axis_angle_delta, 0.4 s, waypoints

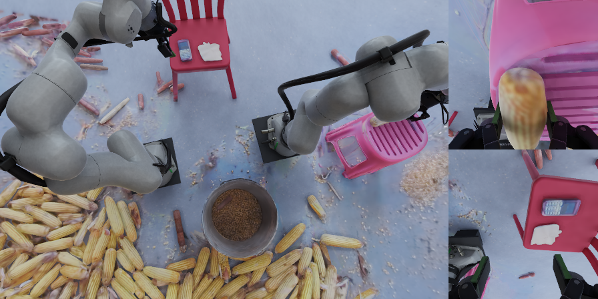R -401 -111 510, 0 26 -97, -100 0 0, 84. L 18 776 331, 6 -35 -93, 99 15 1, 57. Camera 220 -47 1388, -20 5 -98, 23 97 0

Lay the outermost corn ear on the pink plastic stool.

right position: 0.0 0.0 0.0; rotation: 0.20 -0.97 0.15 0.1; gripper: 8.4
left position: -0.3 -0.1 -0.1; rotation: -0.21 0.97 -0.11 0.4; gripper: 6.8
